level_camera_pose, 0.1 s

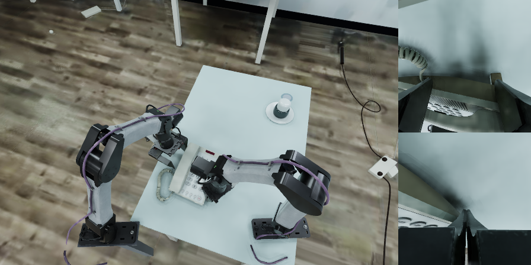R 23 885 260, -2 100 3, 60 4 -80, 0. L -106 867 427, 7 100 -4, 54 0 84, 87. Camera 905, -2 84 54, 100 2 0
R506721315498600503560504420000 L473717357507600496554500584087

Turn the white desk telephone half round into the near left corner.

R492719320489599507561512422000 L473717359509599490572501570087
